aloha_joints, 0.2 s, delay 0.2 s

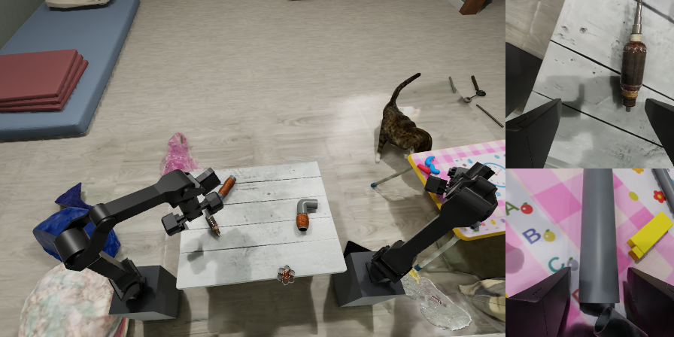R joints -55 112 60 3 -1 -23, 275 -784 19, 39 -53 -76, -58 -78 25, 46. L joints -50 92 70 -69 0 -78, 175 189 102, 0 1 -100, 46 -89 -1, 69. Camera -167 13 902, 56 -2 -83, -6 -100 -1
[-0.875, 1.600, 1.221, -1.204, -0.006, -1.361, 0.80, -0.952, 1.952, 1.042, 0.054, -0.010, -0.400, 0.53]

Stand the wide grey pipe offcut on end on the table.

[-0.875, 1.600, 1.221, -1.204, -0.006, -1.361, 0.82, -0.953, 1.958, 1.040, 0.061, -0.009, -0.398, 0.00]
